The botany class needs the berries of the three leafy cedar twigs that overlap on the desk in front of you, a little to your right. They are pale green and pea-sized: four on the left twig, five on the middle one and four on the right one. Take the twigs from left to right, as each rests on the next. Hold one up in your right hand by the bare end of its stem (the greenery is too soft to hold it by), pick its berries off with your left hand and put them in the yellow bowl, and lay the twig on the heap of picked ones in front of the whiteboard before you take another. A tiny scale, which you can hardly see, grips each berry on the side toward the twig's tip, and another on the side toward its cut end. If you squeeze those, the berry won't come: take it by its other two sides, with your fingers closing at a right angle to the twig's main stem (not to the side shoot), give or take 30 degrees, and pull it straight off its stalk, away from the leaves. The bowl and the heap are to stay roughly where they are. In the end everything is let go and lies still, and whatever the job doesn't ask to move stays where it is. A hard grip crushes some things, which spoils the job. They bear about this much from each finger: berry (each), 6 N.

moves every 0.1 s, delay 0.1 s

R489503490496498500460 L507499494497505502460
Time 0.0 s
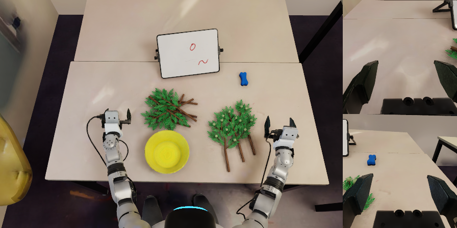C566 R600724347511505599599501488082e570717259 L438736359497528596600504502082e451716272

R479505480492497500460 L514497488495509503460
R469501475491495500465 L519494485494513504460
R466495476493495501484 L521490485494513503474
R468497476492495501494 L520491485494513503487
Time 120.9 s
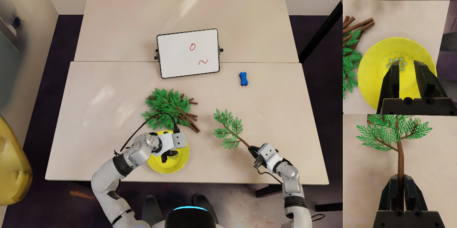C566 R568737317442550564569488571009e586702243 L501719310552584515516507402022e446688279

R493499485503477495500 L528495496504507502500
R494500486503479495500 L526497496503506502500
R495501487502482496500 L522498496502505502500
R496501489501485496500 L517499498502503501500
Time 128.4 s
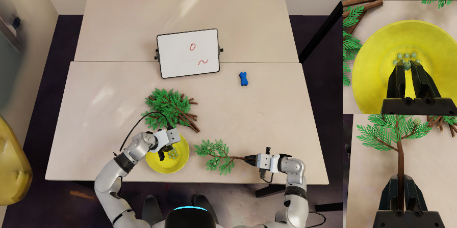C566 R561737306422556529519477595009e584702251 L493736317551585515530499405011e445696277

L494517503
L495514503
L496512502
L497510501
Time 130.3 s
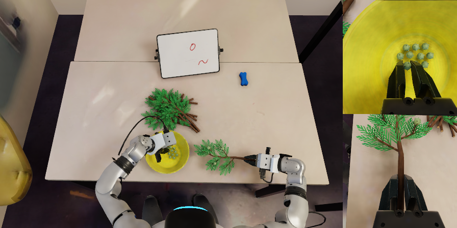C566 R561737306422556529519477595009e584702251 L490746318550585515530499405015e444701276

L500500500499499500508
hold
hold
hold
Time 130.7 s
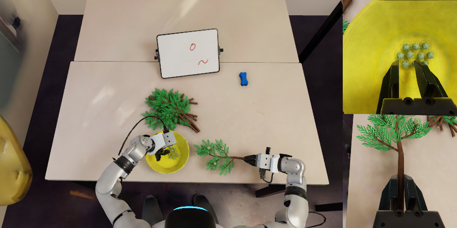C566 R561737306422556529519477595009e584702251 L490746318550585515531499405022e444700276

hold
L504486499503505500500
L507474499505509500500
L512460497508515501500
L514454496509517502500
L521454494509518503500
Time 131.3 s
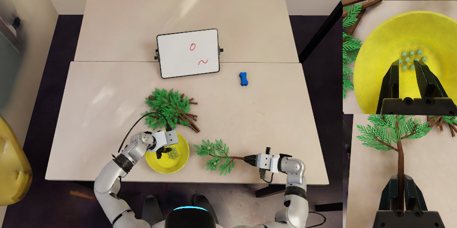C566 R561737306422556529519477595009e584702251 L494733319553584516517508402022e445695278

L528457493508517503500
L535473493505511503500
L537487494503506502500
L535495494
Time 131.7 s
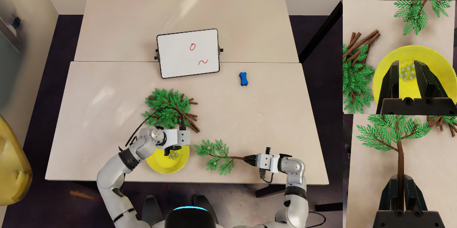C566 R561737306422556529519477595009e584702251 L506721316553584513500515401022e451688282

L534497496
L536498497
L536498498
L521498501
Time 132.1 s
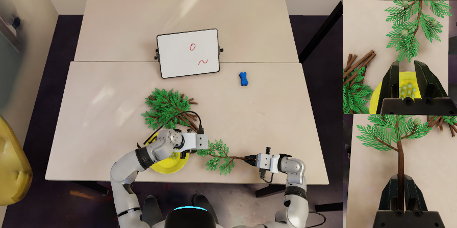C566 R561737306422556529519477595009e584702251 L520721313553584513498516401022e460688285

L515503503
L515507504
L518508502
L514507504
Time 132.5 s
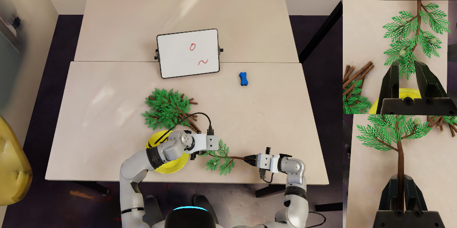C566 R561737306422556529519477595009e584702251 L527723312553584512499515401022e466689286

L508505504
L503506505
L501507505
L501509504
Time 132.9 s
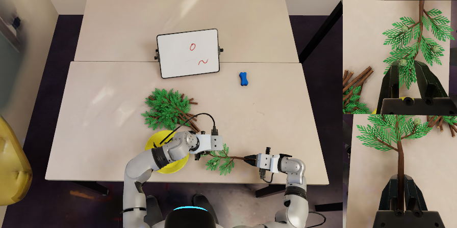C566 R561737306422556529519477595009e584702251 L529725313553584513500515401022e469690287

L501510504
L501510504
L501509504
L500506503
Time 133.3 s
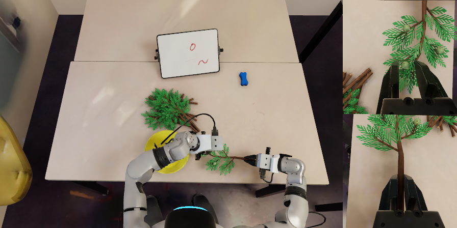C566 R561737306422556529519477595009e584702251 L530728314553584513500515401022e470692286

L500503502
L499502501
L499502501
L499502501
L499502501
hold
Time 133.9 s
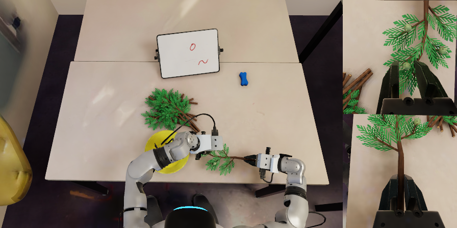C566 R561737306422556529519477595009e584702251 L530728314553584514500516401022e470692286

hold
hold
hold
L500502501500500500487
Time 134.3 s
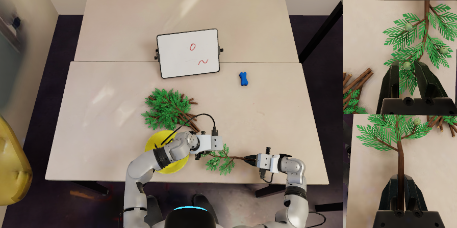C566 R561737306422556529519477595009e584702251 L530728314553584514500516401022e470692286

L499503501500500500487
L499503501500500500493
hold
L496488497
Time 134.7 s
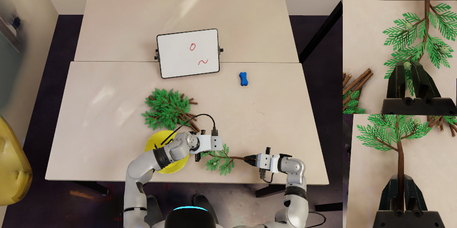C566 R562737306422556529519477595009e584702251 L530729315553584514500516401011e469692286

L494475494499499500500
L481476491496495499500
L471485490494492498500
L463492490493491498500
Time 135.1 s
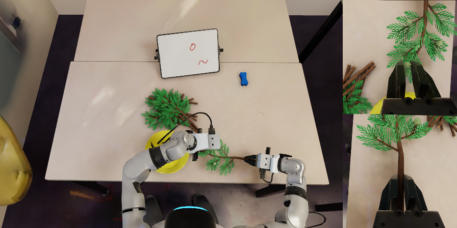C566 R562737306422556529519477595009e584702251 L522723314551584516506514401011e464690286

L464495490493491498500
L464496491494491498500
L463497491494490498500
L476497493495494498500
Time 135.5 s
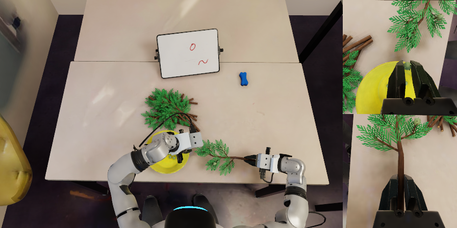C566 R562737306422556529519477595009e584702251 L508723312550585516520507402011e453691283

L477502494496495498500
L473509495495494498500
L470511495495493498500
L479517496497496497500
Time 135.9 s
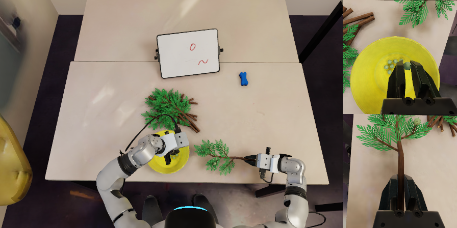C566 R562737306422556529519477595009e584702251 L497726311549586516529502404011e446693278

L483525498498498498500
L489520500
L492519502
L493521502
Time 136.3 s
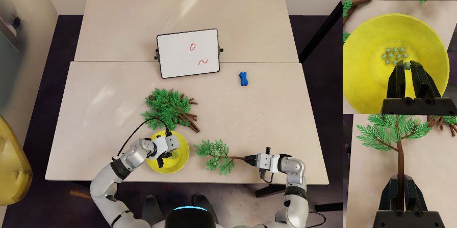C566 R561737306422556529519477595009e584702251 L493733311550585515530499405011e441697274

L492522502
L493517503
L495513503
L495511502
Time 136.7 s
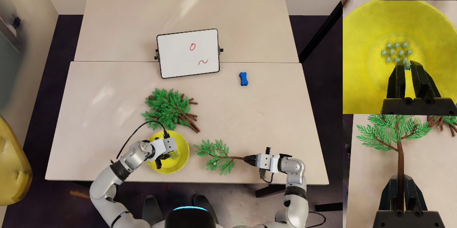C566 R561737306422556529519477595009e584702251 L490740311550585515531499405011e440700273

L496509501
L497509500
L497508501
L497508501
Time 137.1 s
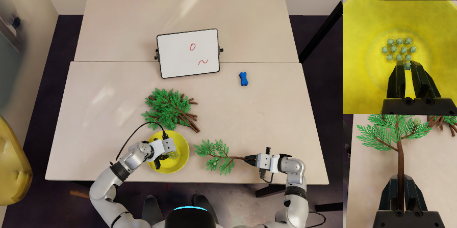C566 R561737306422556529519477595009e584702251 L489744312550585516531500405011e440701272

L498508500
L499506499
L499503500
hold
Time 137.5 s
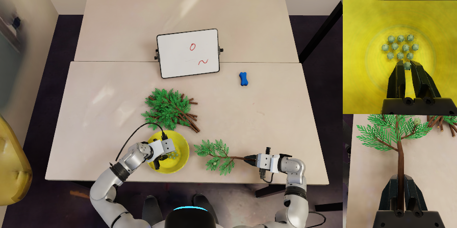C566 R561737306422556529519477595009e584702251 L489746312550585516531500405011e440702272

hold
hold
hold
L500500499500500499512
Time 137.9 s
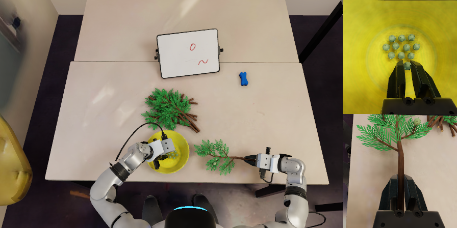C566 R561737306422556529519477595009e584702251 L489746312550585516531500405011e440702272

L501500499500500499512
L501499500500500499508
L500498501
hold
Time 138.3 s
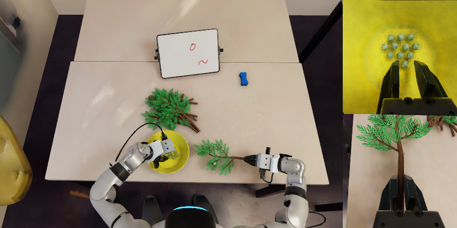C566 R561737306422556529519477595009e584702251 L489746312550585515531499405022e440702272

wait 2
L504489499503505501500
L508478498505510502500
L514466496508516502500
L517463495510519503500
